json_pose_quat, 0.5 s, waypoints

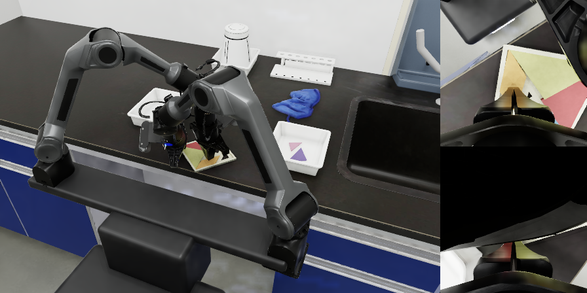R 267 92 21, 56 14 -81, -77 -26 -58, 0. L 253 -11 29, 7 -5 -100, 51 86 -1, 0. Camera -515 -365 730, 72 30 -62, 39 -92 0
{"right": {"position": [0.267, 0.092, 0.021], "rotation": [0.235, -0.769, 0.562, -0.194], "gripper": 0.000}, "left": {"position": [0.253, -0.011, 0.029], "rotation": [0.038, 0.262, 0.964, -0.014], "gripper": 0.000}}

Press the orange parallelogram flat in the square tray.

{"right": {"position": [0.266, 0.091, 0.018], "rotation": [0.229, -0.770, 0.564, -0.193]}, "left": {"position": [0.248, -0.010, 0.017], "rotation": [0.039, 0.269, 0.962, -0.011]}}
